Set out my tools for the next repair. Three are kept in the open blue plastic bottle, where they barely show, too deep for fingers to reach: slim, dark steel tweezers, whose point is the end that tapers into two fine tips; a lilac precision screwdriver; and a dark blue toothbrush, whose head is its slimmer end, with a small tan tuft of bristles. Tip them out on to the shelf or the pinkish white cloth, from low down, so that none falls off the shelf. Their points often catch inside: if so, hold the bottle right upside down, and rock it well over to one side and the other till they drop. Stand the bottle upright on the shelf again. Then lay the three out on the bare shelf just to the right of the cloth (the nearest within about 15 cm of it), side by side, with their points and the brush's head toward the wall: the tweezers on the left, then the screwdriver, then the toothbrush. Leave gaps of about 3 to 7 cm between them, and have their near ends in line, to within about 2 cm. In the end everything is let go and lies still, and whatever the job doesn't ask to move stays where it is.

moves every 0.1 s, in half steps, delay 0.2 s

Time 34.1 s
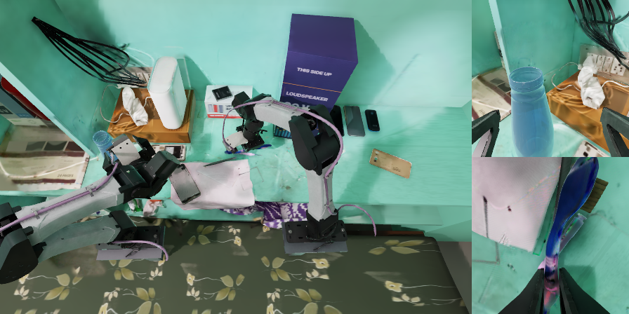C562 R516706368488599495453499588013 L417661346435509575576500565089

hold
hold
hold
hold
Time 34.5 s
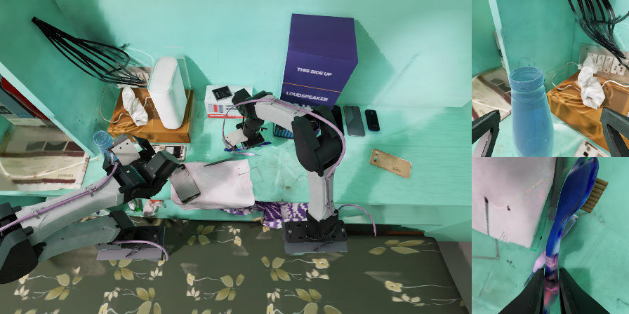C562 R515704369488599497453497588013 L417661346435509575576500565089

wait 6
R515504492499516499490
R529502484499532499490
R542502476497546497490
R549496477498554496490
R548494484501558496490
R549496486501560496490
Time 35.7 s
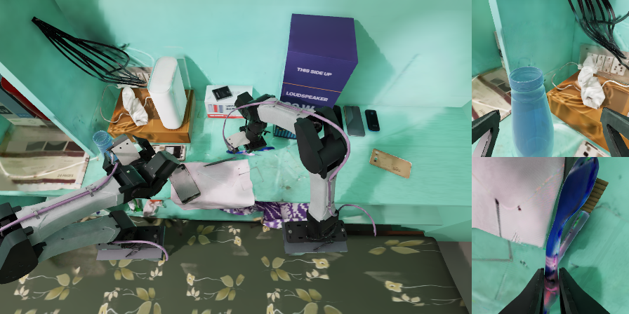C562 R519704364488599495466500594012 L417661346435509575576500565089

R552500483501560496490
R553500484500562494490
R552500486501562493490
R553502487501562493490
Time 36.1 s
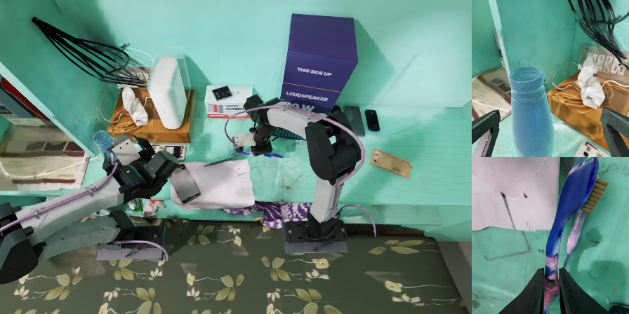C562 R526703361488599497492502600012 L417661346435509575576500565089

R553504487501562493490
R555504488501562493490
R555506491501560493490
R556506493501560493490
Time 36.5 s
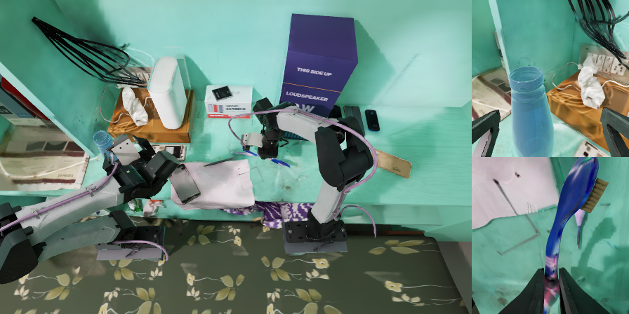C562 R534703358490599498520504598012 L417661346435509575576500565089

R558508494501560493490
R558508494503560491490
R559510495503560491490
R558510497503560491490
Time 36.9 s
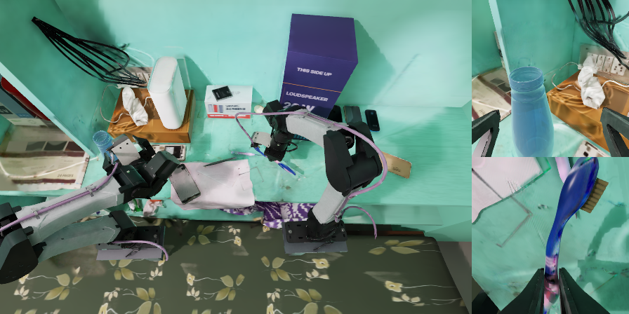C562 R541704356492600499546505589012 L417661346435509575576500565089

R558510500501560493490
R559512501501560493490
R559512501500560492490
R561514500501560490490
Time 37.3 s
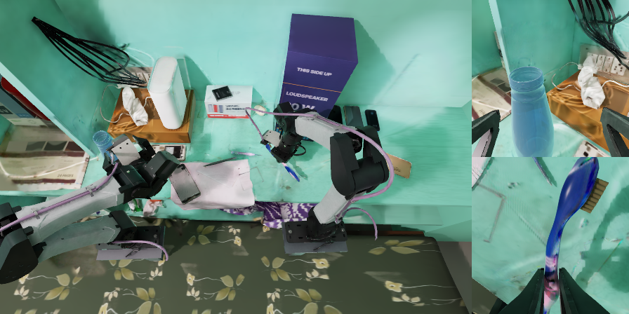C562 R549705356494600499569505572012 L417661346435509575576500565089

R561514500501558490490
R561514500501558490490
R562512501501558490490
R561514500501558490490
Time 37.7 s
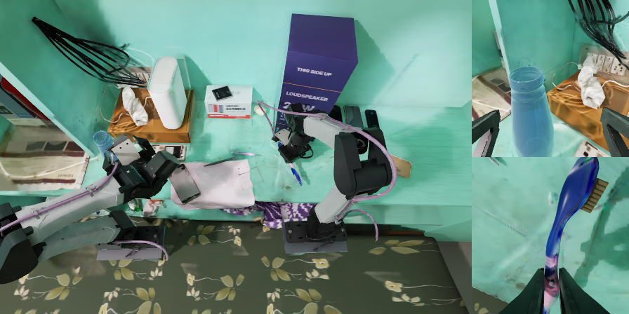C562 R558706355496600498586504551012 L417661346435509575576500565089

R547526500501546493490
R531536502501532493490
R521540504501520493490
R516542504501514493490
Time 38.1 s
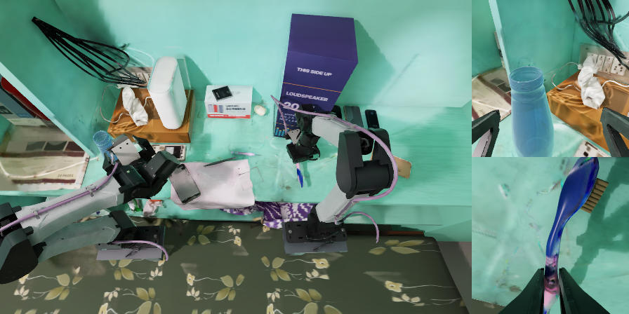C562 R564708356497600499595503530012 L417661346435509575576500565089

R516538501501510493490
R514534500500508494490
R514532500500508494490
R513532498500506494490
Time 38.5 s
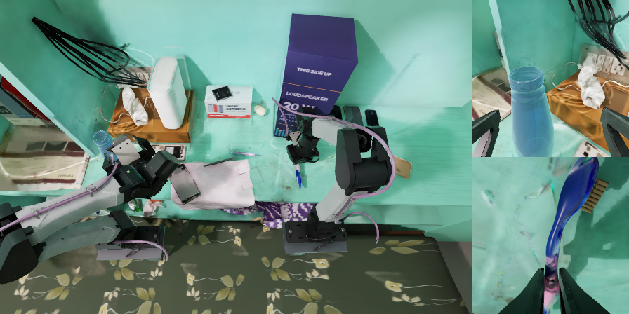C562 R564712356497600499596503527012 L417661346435509575576500565089

R513532495498506493490
R511530494498506493490
R511528494498506493490
R511524494498506493490
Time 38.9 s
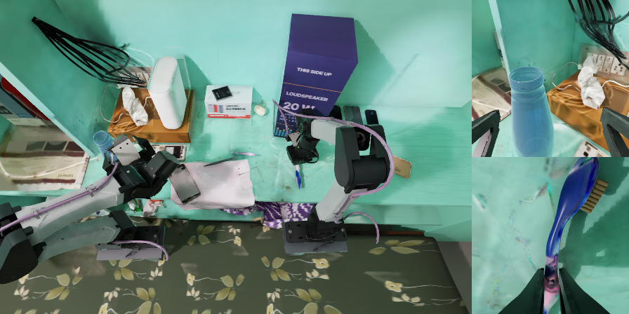C562 R565714357497600499597503526012 L417661346435509575576500565089

R513520495498504493516
R513518493498504493516
R513518493498504493513
R511518491498504493500
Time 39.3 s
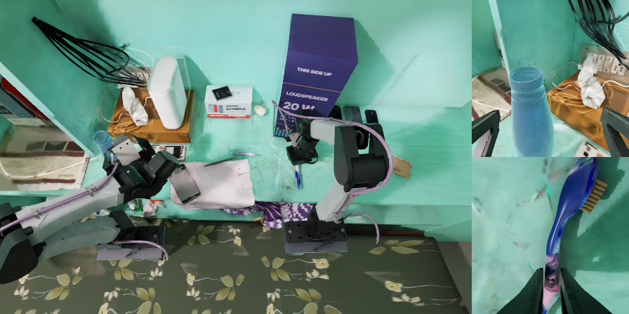C562 R565715357497600500597503525027 L417661346435509575576500565089

R511518491498504493500
R510514493497504494500
R508508497
R504502498
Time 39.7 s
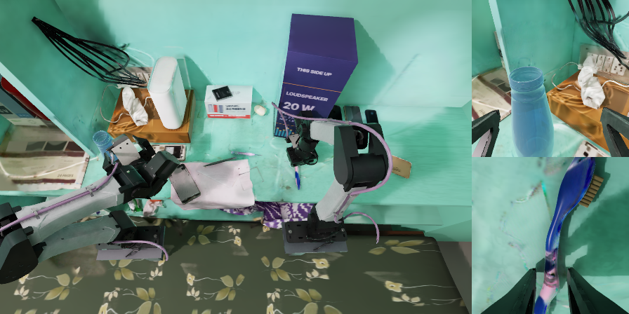C562 R566717356499600499597501524027 L417661346435509575576500565089

R503500500
hold
hold
hold
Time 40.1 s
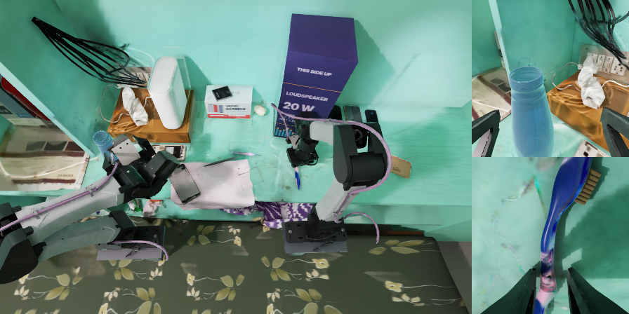C562 R566717356500600499597500523027 L417661346435509575576500565089

R500464497
R498428496
R479414496501514501500
R459412503504530501500
R442444495501542501500
R432470488496550502500
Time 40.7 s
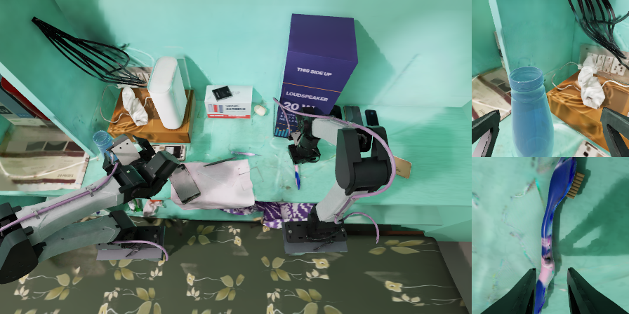C562 R565708357500600501598500518027 L417661346435509575576500565089

R432482491496558502500
R434482501499562501500
R432486505499564501500
R432490505499564501500
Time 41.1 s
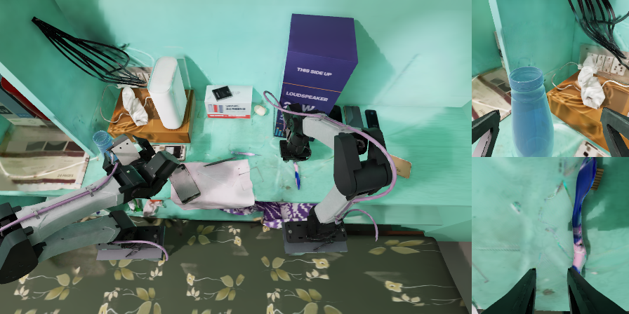C562 R554705356500600499600500495027 L417661346435509575576500565089

R432492505499564501500
R434492509500564503500
R434490512500564503500
R434490515499564501500
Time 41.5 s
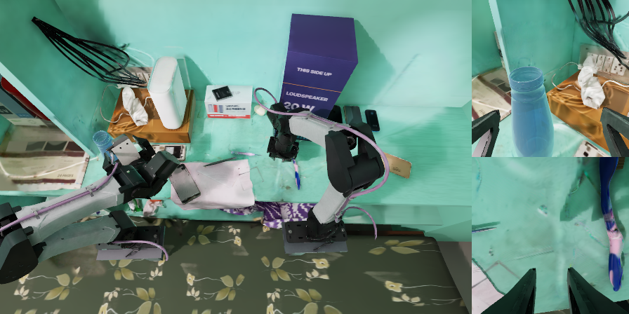C562 R544705357500600499595500467027 L417661346435509575576500565089

R433490516499562501500
R435492516499562501500
R438492516499562501500
R440492517499562501500
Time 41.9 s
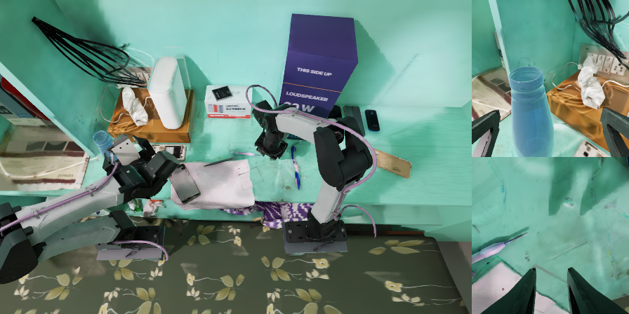C562 R535705360500600500583500445027 L417661346435509575576500565089

R440492520497562500500
R441492522497562500500
R441494522497560500500
R443494520497560500500
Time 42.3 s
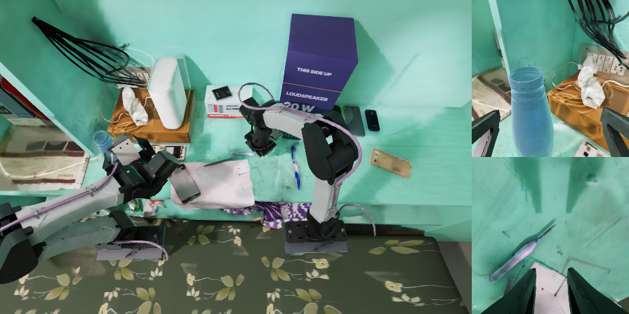C562 R524705365499600501561501421027 L417661346435509575576500565089

R444494519494560500505
R444496519494560500505
R458516510496548499500
R473532499494534497500
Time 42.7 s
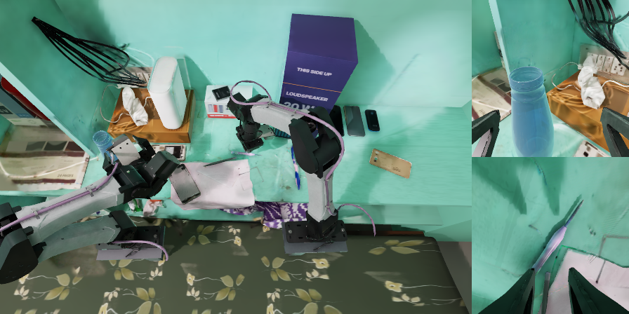C562 R515705370498600502536502407032 L417661346435509575576500565089

R486532492494520497500
R490530496497512500500
R490526499
R491524497
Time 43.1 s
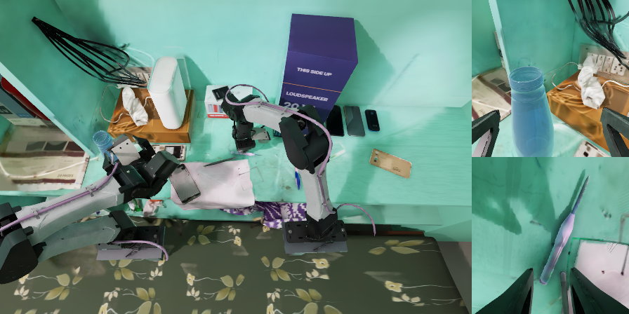C562 R513709371499600500522500402032 L417661346435509575576500565089

R493526496
R494526495
R494524492
R494524492
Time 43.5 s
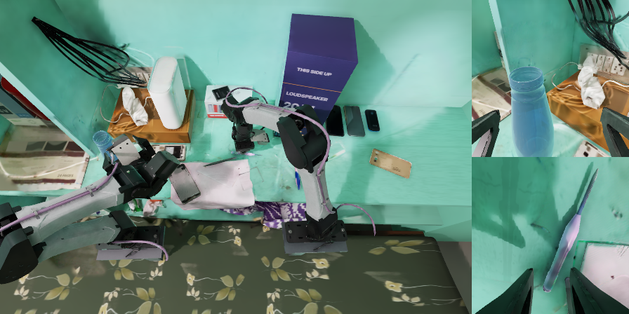C562 R512712371499600501520501402032 L417661346435509575576500565089

R496524493
R496522493
R496520493
R496514493
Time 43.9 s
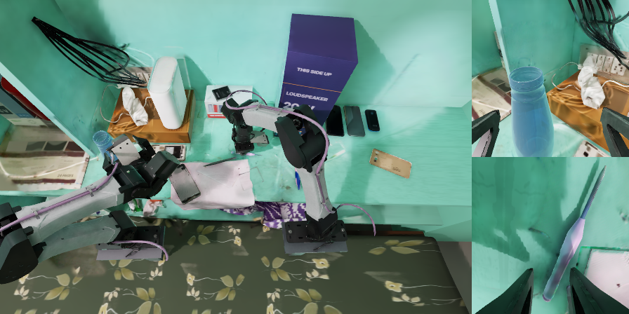C562 R512715371499600501520501402032 L417661346435509575576500565089

R496510493
R495508490
R495508490
R497508489
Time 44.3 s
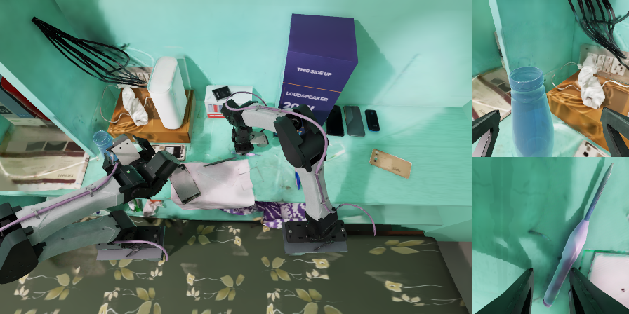C562 R512716371498600501520501402032 L417661346435509575576500565089

R498508490
R498504493
R498502496
hold
hold
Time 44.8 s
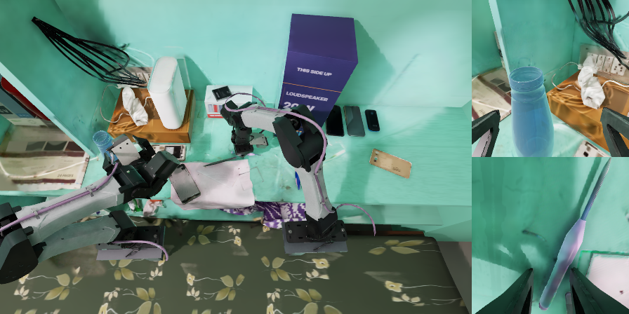C562 R512717370499600500521500402032 L417661346435509575576500565089

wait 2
R500500500499500499475
R500500500499500499475
R500498500500500500488
hold
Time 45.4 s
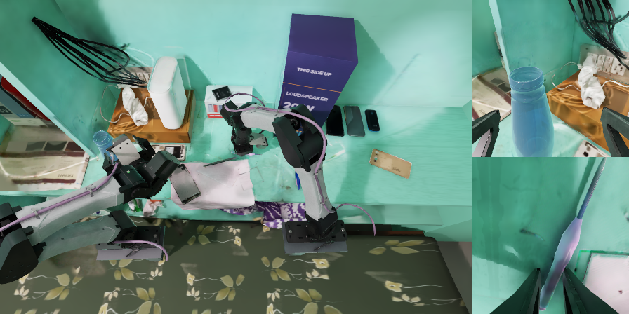C562 R512717370499600500521500402009 L417661346435509575576500565089

hold
hold
R500478500
R500458500
R500440500
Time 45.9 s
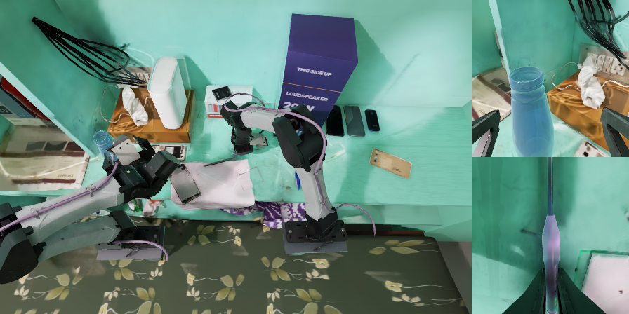C562 R512717370499600499521500402009 L417661346435509575576500565089

R499424504
R499434501
R499446501
R500456503506500503500
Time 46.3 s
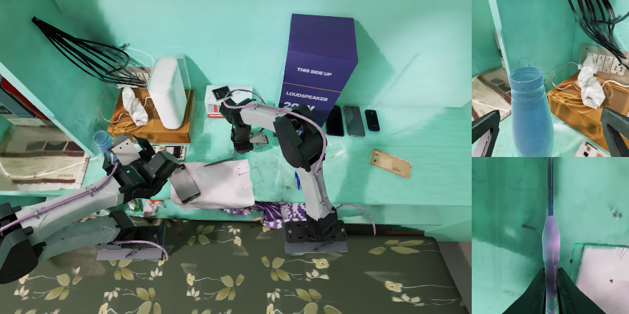C562 R512713370501600497521497402009 L417661346435509575576500565089

R497462506506500503500
R495462509507500504500
R493462510509500505500
R495468509509500505500
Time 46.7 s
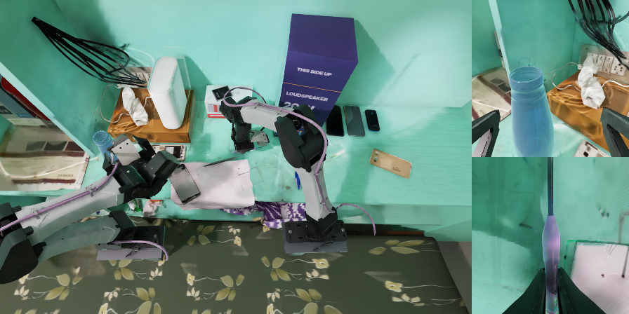C562 R512711369502600496521496402009 L417661346435509575576500565089

R497476506506500503500
R499490504
hold
R501506501
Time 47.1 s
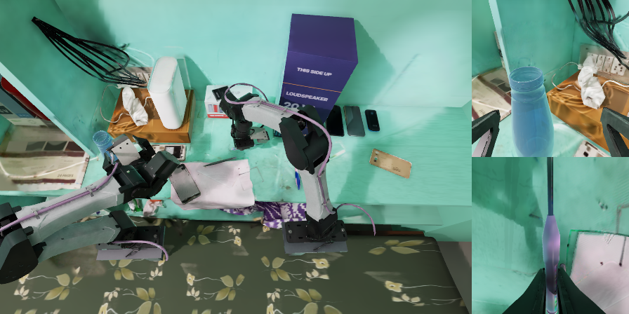C562 R511706370499600499521500402009 L417661346435509575576500565089

R503506500
R501506501
R503506500
R500506500
R500506500
R500506500
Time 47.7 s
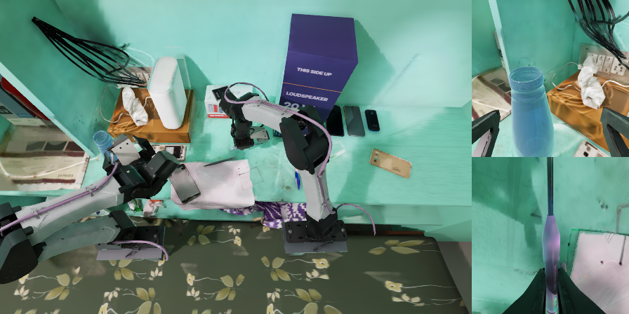C562 R511706370499600500521500402009 L417661346435509575576500565089

R500506500
R500506500
R517504488500484500500
R532504475500470500500
R547502465500456500500
R550486467503448503500
R543474477507444507500
R545476482509444508500
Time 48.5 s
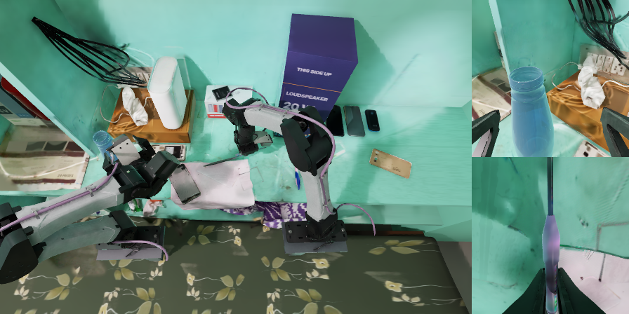C562 R517709363503600495536495407009 L417661346435509575576500565089

R546484477507442507500
R547488473506442505500
R546490475506442505500
R546490475506442505500
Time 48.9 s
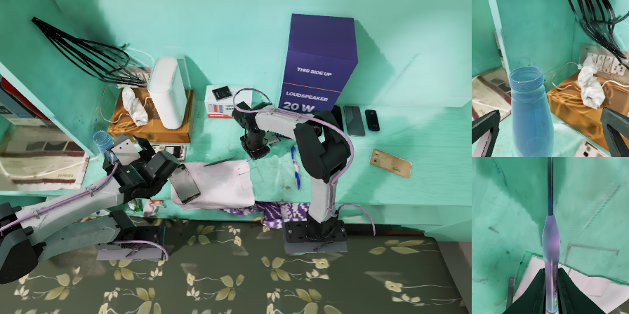C562 R525707358502600496558496419009 L417661346435509575576500565089

R546492475506440505500
R546494475506440505500
R546496475506440505500
R546498475506440505500
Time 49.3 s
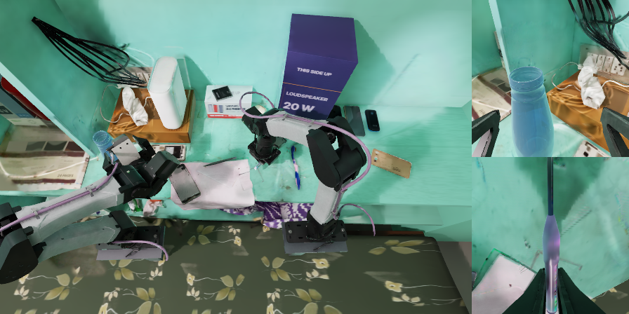C562 R533706352502600496577496437009 L417661346435509575576500565089

R546500475506440505500
R546502475506440505500
R546504475506440505500
R546504475506440505500
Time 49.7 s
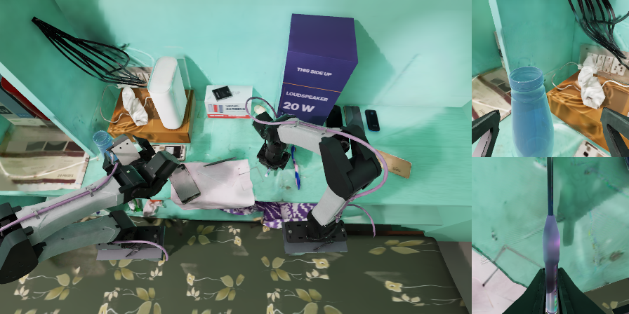C562 R540707347502600496591496459009 L417661346435509575576500565089

R544506473506440505500
R544508473507440507500
R529506484506454505500
R517516494506468505500
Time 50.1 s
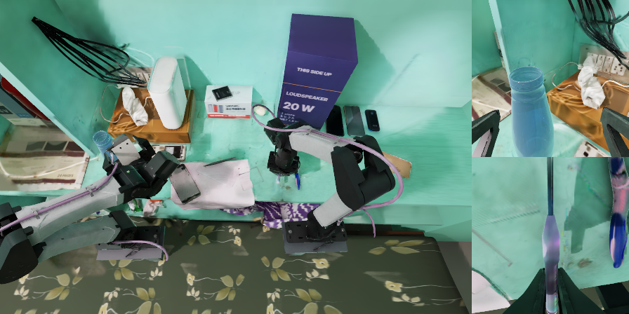C562 R548708341502600496599497484009 L417661346435509575576500565089

R503526503507478504500
R504534501506484505500
R504532501504488504500
R503526506504490504500
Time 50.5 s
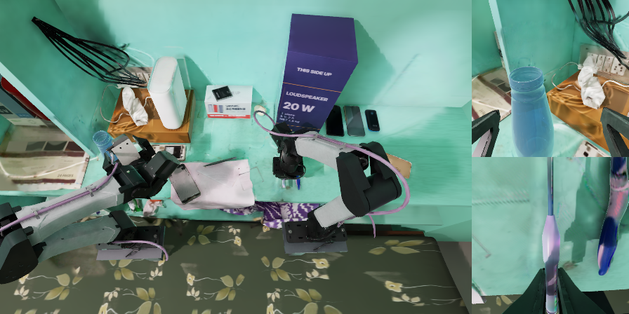C562 R551710339502600496600498496009 L417661346435509575576500565089

R500524506504494504500
R500524506504496504500
R500524503504496504500
R500524503
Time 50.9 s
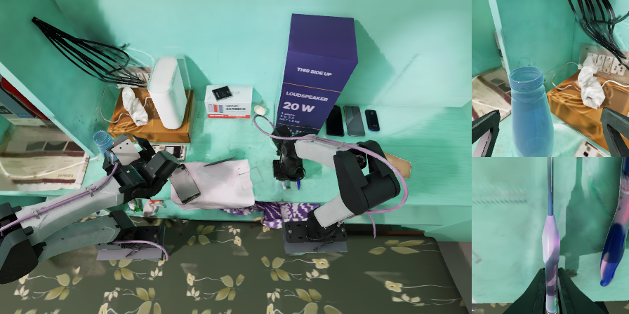C562 R551713339501600497600499499009 L417661346435509575576500565089

R500522503
R499518504
R500514503
R501510501
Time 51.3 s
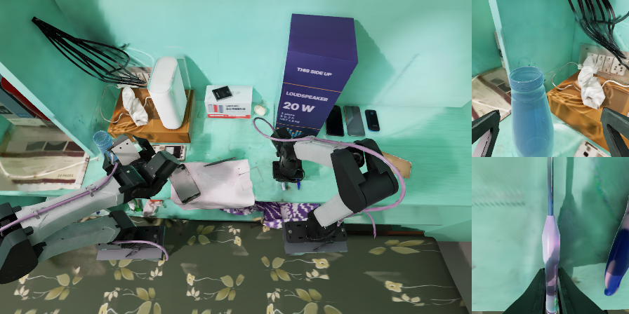C562 R551715339501600498600499499009 L417661346435509575576500565089

R500510500
R501510499500498503516
R501510499500498503516
R501508499500498503511
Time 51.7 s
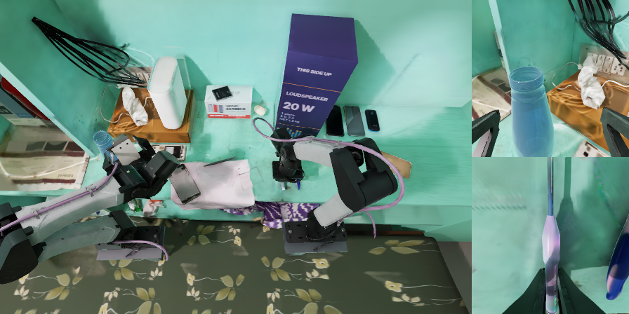C562 R551716340501600499600499499014 L417661346435509575576500565089

R500504500
hold
hold
hold
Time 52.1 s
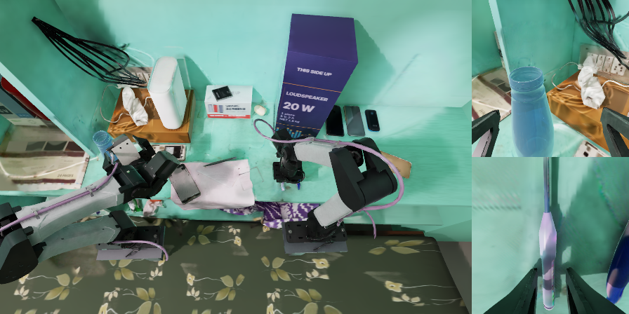C562 R551717340501600499600499500025 L417661346435509575576500565089

hold
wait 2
R500466497
R500432497
R473420508500492500500
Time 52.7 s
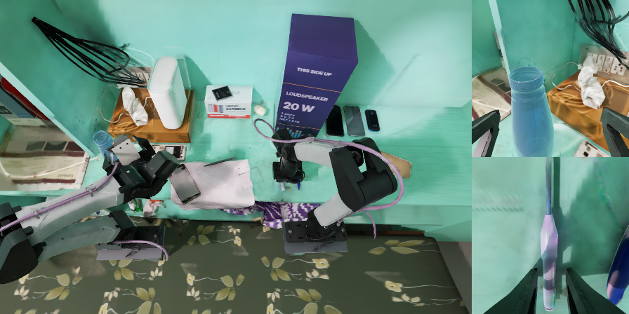C562 R551717339500600499600500500025 L417661346435509575576500565089

R447422521503484500500
R447448513499482499500
R441474507493478496500
R437490509493478496500
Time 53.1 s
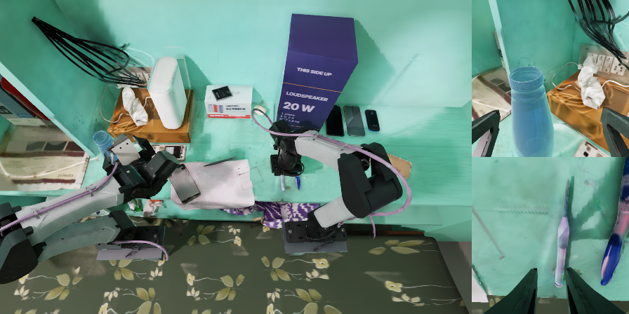C562 R545706344498600502600502508025 L417661346435509575576500565089

R421494519496474496500
R441492516499480499500
R440490520500480500500
R436490522500476500500
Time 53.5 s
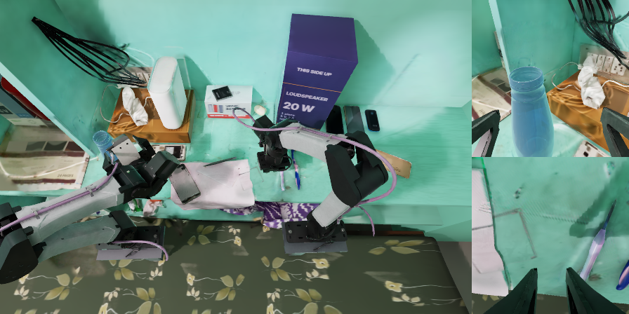C562 R536705345500600499598500518025 L417661346435509575576500565089

R417492527501470499500
R438492519501442499500
R471494508500418497500
R496494499498398496500
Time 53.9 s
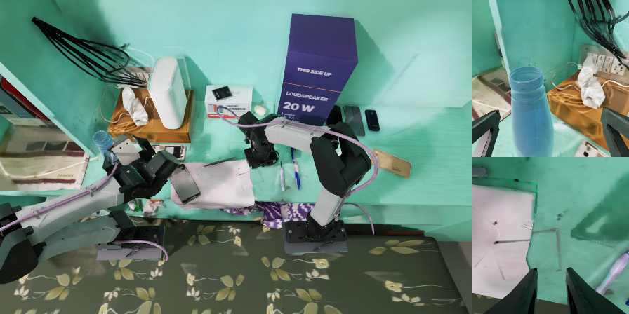C562 R523705350499600500594501534025 L417661346435509575576500565089

R499494499498384496500
R497494500500378497500
R496494502501376499500
R496494502501374499500
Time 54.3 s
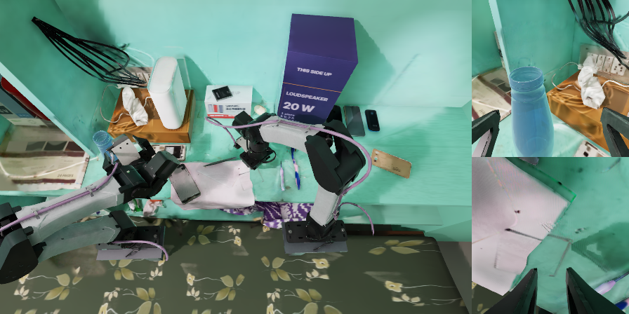C562 R523705349500600499566501575025 L417661346435509575576500565089

R496494502501372499500
R469492512501396499500
R440492523501422499500
R424492528501446499500
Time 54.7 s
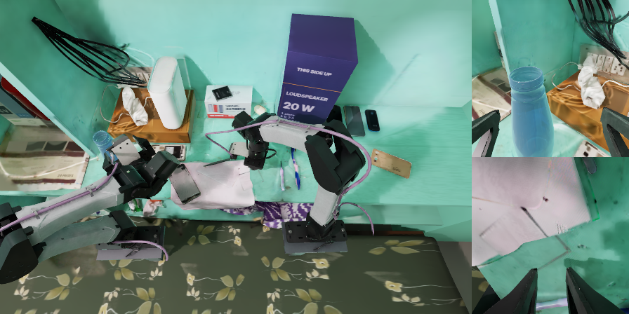C562 R523705350500600499514501599025 L417661346435509575576500565089

R419494522501456499500
R423496518498460496500
R428496518498466496500
R427498519498466496500
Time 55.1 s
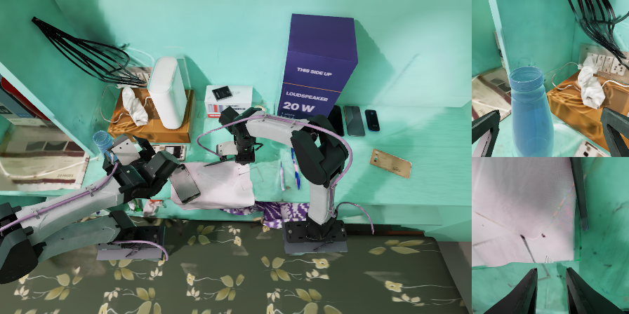C562 R509705355499600501489499599025 L417661346435509575576500565089

R430498516497468494500
R435500513497470494500
R459518503497478494500
R484534493496486493500
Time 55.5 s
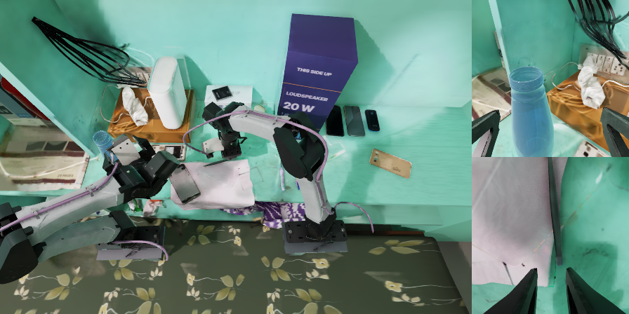C562 R496705361497600502474497596025 L417661346435509575576500565089

R500532489496492493500
R500534492497494494500
R498534493
R497532494
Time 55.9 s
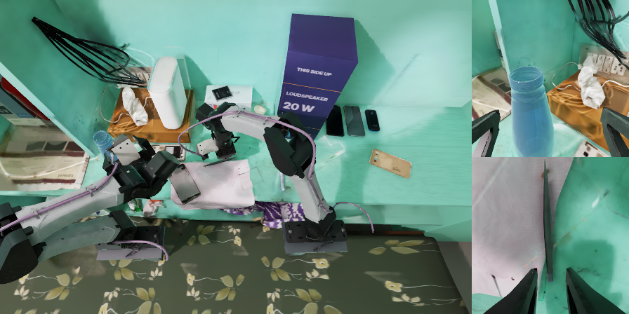C562 R495708361499600500469499595025 L417661346435509575576500565089

R497532494
R496530496
R497528494
R497528494
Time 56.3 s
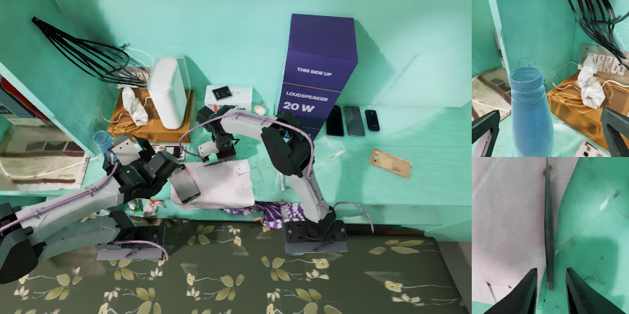C562 R495712361499600500468499595025 L417661346435509575576500565089

R497526494
R497524494
R498522493
R498518493
